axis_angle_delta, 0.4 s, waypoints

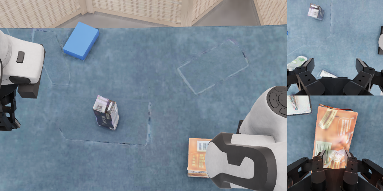R 301 -248 78, -2 0 -100, -99 -14 2, 40. L 331 249 303, 0 0 -100, -100 2 0, 85. Camera 26 -11 1013, 42 1 -91, 3 -100 0

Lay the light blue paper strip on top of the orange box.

right position: 0.4 0.0 8.5; rotation: 0.01 -0.99 -0.11 1.0; gripper: 4.0
